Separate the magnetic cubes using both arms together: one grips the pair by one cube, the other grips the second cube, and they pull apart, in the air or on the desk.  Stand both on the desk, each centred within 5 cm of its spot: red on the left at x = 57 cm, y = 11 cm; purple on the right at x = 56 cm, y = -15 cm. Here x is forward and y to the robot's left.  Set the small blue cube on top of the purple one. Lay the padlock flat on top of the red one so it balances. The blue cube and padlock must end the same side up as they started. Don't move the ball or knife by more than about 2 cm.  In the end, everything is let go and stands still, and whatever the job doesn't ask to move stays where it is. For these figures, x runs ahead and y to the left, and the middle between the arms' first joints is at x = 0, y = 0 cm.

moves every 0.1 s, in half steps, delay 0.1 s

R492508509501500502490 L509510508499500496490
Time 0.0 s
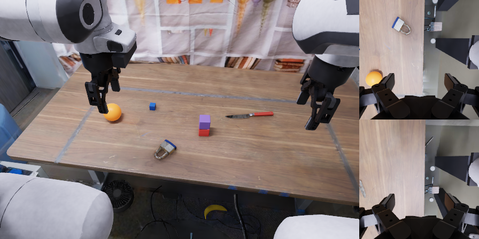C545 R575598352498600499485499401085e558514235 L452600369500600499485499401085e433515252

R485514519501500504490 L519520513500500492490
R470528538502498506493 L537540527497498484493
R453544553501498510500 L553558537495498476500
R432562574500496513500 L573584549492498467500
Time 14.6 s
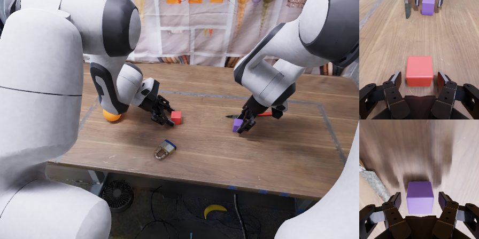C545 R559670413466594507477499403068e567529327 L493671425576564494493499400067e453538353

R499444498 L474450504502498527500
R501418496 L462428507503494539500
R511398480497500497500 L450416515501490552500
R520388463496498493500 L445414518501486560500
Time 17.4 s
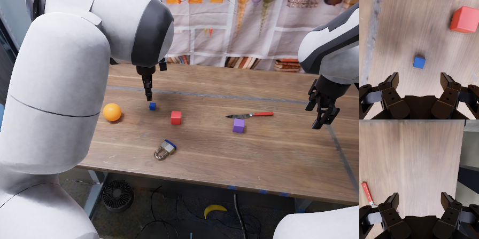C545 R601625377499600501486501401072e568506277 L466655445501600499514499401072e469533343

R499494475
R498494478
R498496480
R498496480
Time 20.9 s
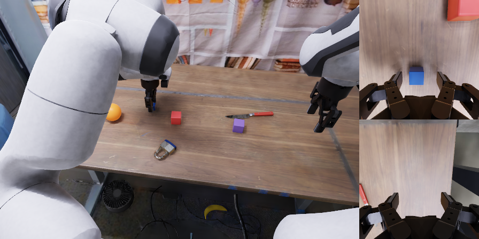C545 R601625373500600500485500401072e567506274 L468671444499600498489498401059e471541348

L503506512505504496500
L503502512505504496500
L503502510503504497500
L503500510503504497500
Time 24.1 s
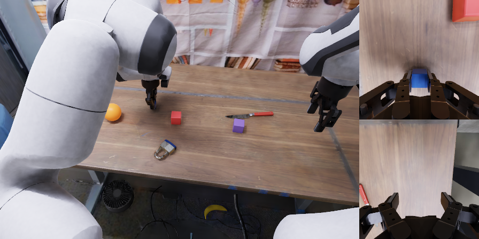C545 R601625374500600500485500401072e567506274 L469670447501600501487501401023e470541349

L508408483
L519410472
L544432458495498504490
L566454447495498504490
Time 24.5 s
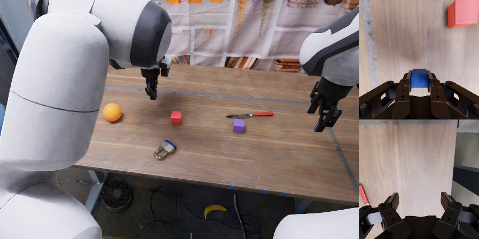C545 R601625374500600500485500401072e567506274 L471658448502600502485502401023e468535345

L596478436495498504490
L616494428495498506490
L638500422495500506490
L652502420495500506490
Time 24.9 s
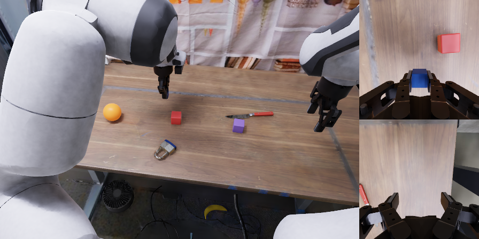C545 R601625374500600500485500401072e567506274 L487653442502600501484502401023e471532339

L656500421
L655498423497500505490
L653496426
L653496432499500504490
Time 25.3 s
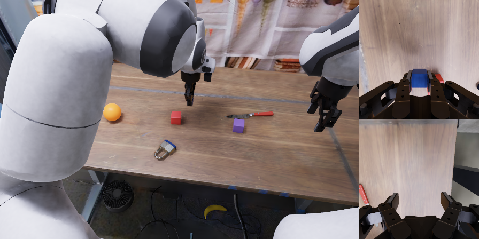C545 R601625374500600500485500401072e567506274 L513654431502600500481501402023e478531334

L648496437499500504490
L644498443
L630504451498500507490
L618508461498500507490
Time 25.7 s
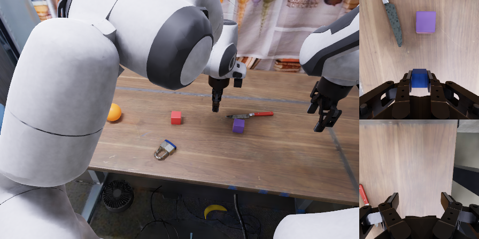C545 R601625374500600500485500401072e567506274 L537651420503600500478501402023e484532329

L598518471498498509490
L583526478498498509490
L561536486500496508490
L546544493500496508490
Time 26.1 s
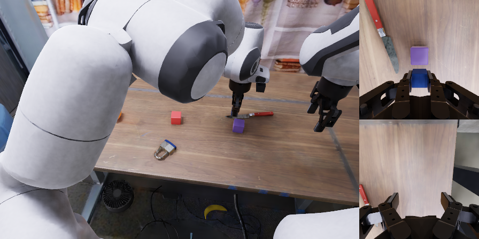C545 R601625374500600500485500401072e567506274 L553652414503600500476501403023e489535328

L527546498500496508490
L517546501500496506490
L511540503500496506490
L509536503501496504490
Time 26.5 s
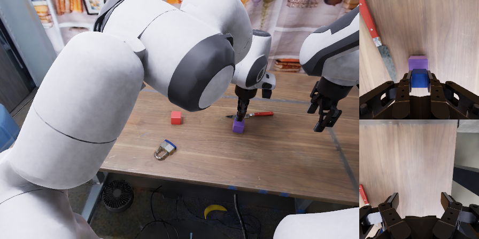C545 R601625374500600500485500401072e567506274 L558657412502600499476500403023e492539328

L507530504501496504490
L508526506501494504490
L508522506501494504490
L508518506
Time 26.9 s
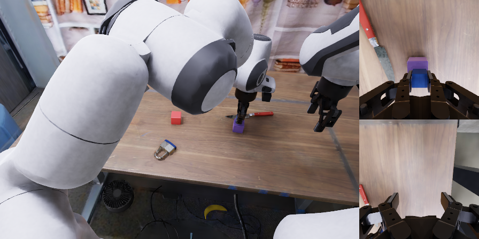C545 R601625374500600500485500401072e567506274 L558660412501600499475499403023e493541329

L506514505
L506512505
L506512505
L506512505
L506512505
L503512503
L503512503
L503514503
L503514503
L503514503
L503512503
L503512503
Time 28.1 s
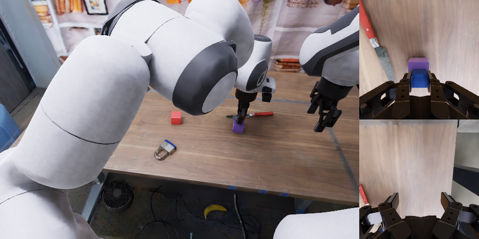C545 R601625374500600500485500401072e567506274 L558660412501600499476500403023e494542329

L503512503
L503510503
L503508503
L503506503
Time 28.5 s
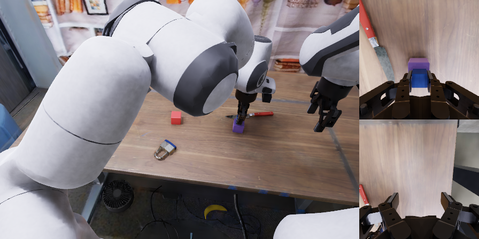C545 R601625374500600500485500401072e567506274 L558661412501600499477499403023e494542330

L502504501
hold
hold
hold
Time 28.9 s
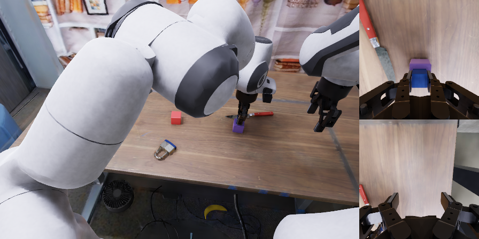C545 R601625374500600500485500401072e567506274 L559662413500600500478500402023e494543330

hold
L499500498500500500540
L499500498500500500540
L499500498500500500540
L499498498500500500540
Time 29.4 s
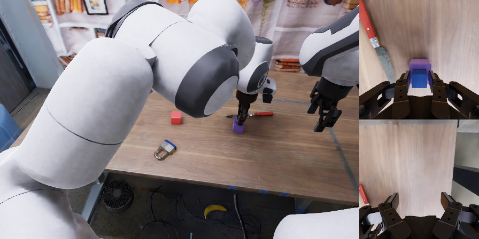C545 R601625374500600500485500401072e567506274 L559662413500600500478500402036e494543330

L499484498500500500540
L498472501500500500536
L491450497500498500528
L481432493498496501519
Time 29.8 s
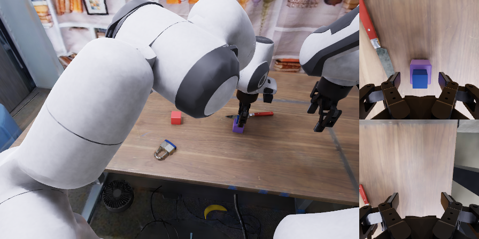C545 R601625374500600500485500401072e567506274 L560661413500600500478500402070e494543330

L461430482498488501511
L443434475498482501500
L413458459498472501500
L387476444496464501500
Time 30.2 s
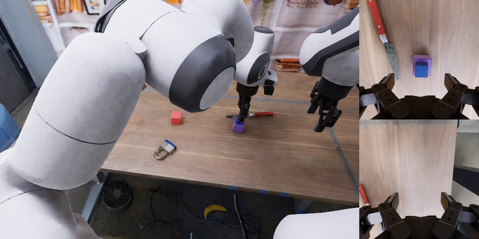C545 R601625374500600500485500401072e567506274 L557653414500600501484501401085e492538328

L361490431498452501500
L341496422499444498500
L328498413499438496500
L322496405499436496500
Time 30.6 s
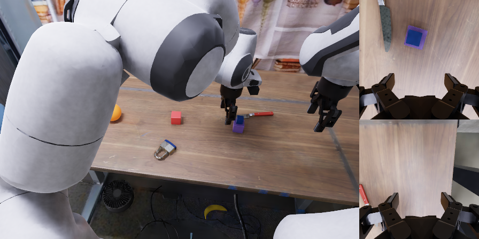C545 R601625374500600500485500401072e567506274 L539654409498600500508501400085e485530323

L323496400498434494500
L326494399500436494500
L340494401500440494500
L353494406500444494500
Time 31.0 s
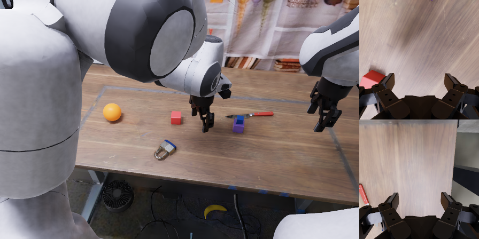C545 R601625374500600500485500401072e567506274 L514655400497600500541501409085e475520318

L374494412500450494500
L388496418500456494500
L410496428500462494500
L424498435500468492500
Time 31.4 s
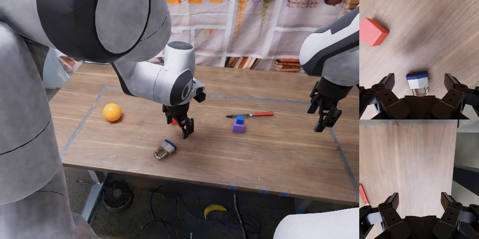C545 R601625374500600500485500401072e567506274 L494655392497600500564502423085e464514314

L446498443500476492500
L459498452500482494500
L476496461500490494500
L487496469500494494500
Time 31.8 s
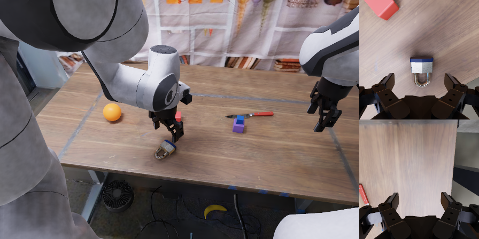C545 R601625374500600500485500401072e567506274 L486656388498600500573502432085e457511312

L494498473500498494500
L495500474
L495500476
L495500476
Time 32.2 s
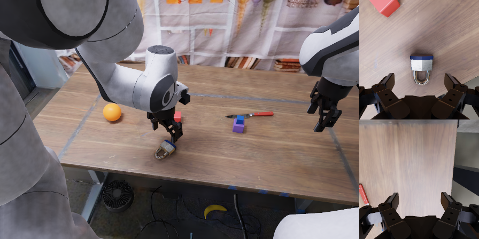C545 R601625374500600500485500401072e567506274 L485655387498600500574501433085e455511311

L496500478
L496500478
L496500478
L495500476
L495500476
L496498478
L497498482
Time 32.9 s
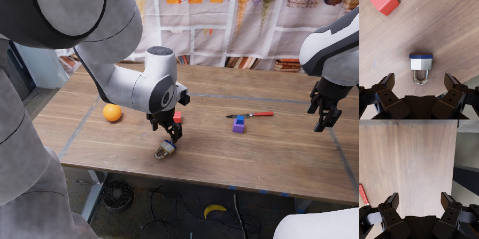C545 R601625374500600500485500401072e567506274 L485655386499600500574501433085e455510311

L496498487
L496498487
L496500487
L496500487
L496500487
L496500487
L496500487
L497500488
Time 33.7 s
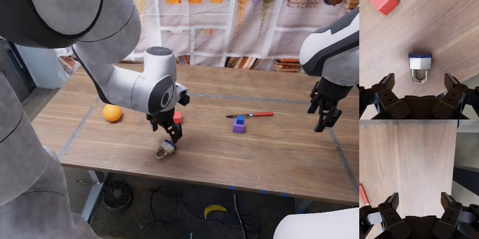C545 R601625374500600500485500401072e567506274 L485655385499600500574501433085e454510310

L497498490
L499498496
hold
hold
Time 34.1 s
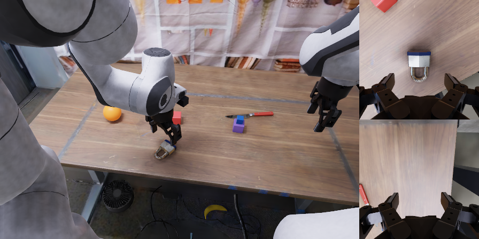C545 R601625374500600500485500401072e567506274 L484655384500600500574500433085e453510310

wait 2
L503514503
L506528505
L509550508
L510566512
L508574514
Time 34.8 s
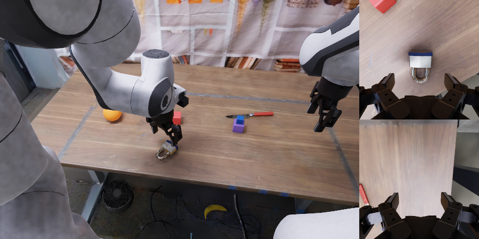C545 R601625374500600500485500401072e567506274 L485657384502600501575499434085e455511311

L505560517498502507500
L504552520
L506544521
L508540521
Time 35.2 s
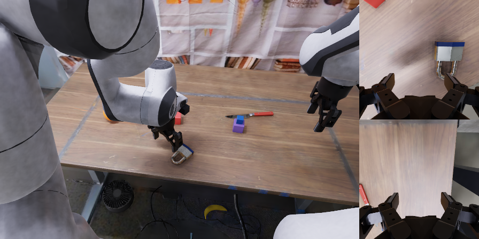C545 R601625374500600500485500401072e567506274 L486664384500600500575500434085e463514315

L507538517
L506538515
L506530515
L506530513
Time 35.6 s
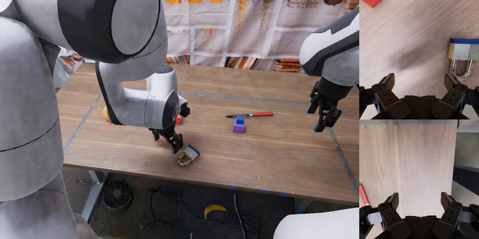C545 R601625374500600500485500401072e567506274 L486668385500600500575500434085e467516317

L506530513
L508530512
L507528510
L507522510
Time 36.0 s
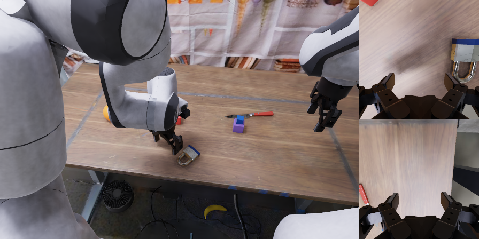C545 R601625374500600500485500401072e567506274 L486670385500600500575501434085e468517318

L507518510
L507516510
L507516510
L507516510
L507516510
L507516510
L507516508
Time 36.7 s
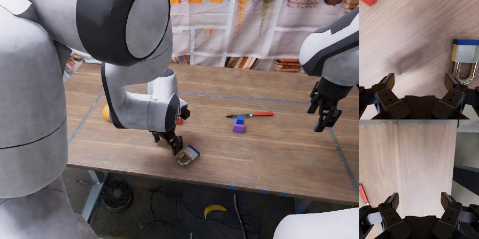C545 R601625374500600500485500401072e567506274 L486671385500600500575501434085e469518319

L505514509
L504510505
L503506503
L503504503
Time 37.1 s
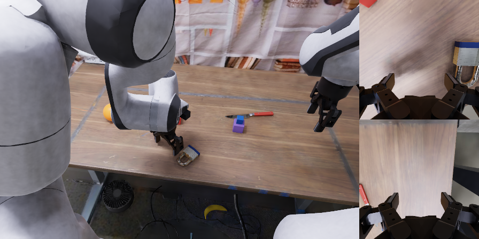C545 R601625374500600500485500401072e567506274 L486672386499600500574501433085e470519320

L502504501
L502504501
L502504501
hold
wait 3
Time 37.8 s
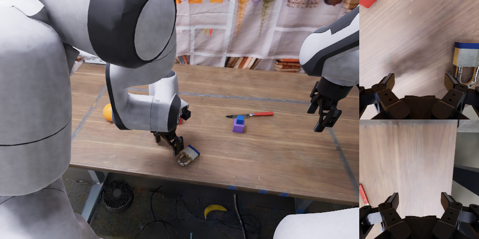C545 R601625374500600500485500401072e567506274 L486673386500600500574500433085e471519321

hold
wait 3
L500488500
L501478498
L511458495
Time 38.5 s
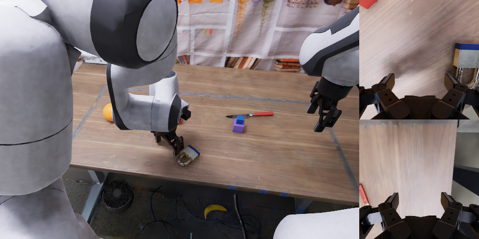C545 R601625374500600500485500401072e567506274 L487673387500600500574500433085e471519321

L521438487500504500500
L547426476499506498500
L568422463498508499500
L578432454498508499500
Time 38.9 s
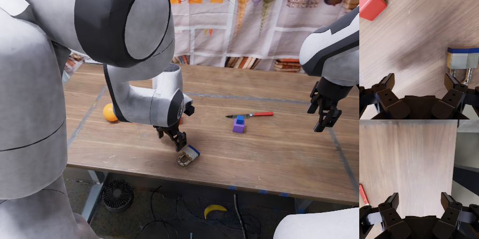C545 R601625374500600500485500401072e567506274 L491667388499600501572501430085e469517317

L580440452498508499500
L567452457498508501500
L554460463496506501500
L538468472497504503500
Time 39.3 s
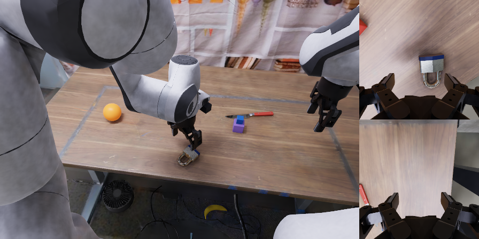C545 R601625374500600500485500401072e567506274 L503659382501600501567500426085e465514312

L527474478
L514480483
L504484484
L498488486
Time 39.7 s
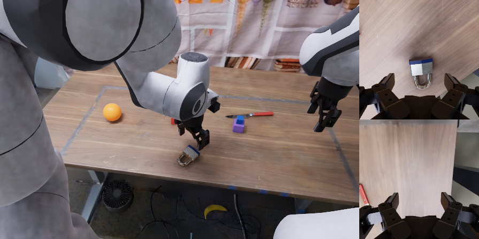C545 R601625374500600500485500401072e567506274 L508657381501600501565500424085e465513310

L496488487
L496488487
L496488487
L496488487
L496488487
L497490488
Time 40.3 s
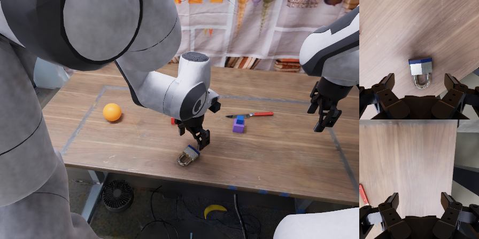C545 R601625374500600500485500401072e567506274 L508656380500600500566500424085e464513310

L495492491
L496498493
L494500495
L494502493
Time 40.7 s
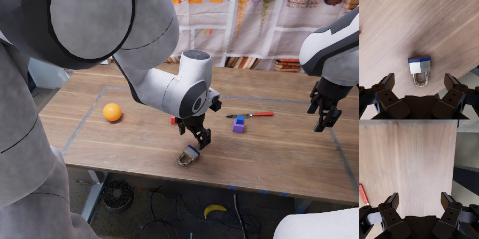C545 R601625374500600500485500401072e567506274 L508655380500600500566500425085e463512309

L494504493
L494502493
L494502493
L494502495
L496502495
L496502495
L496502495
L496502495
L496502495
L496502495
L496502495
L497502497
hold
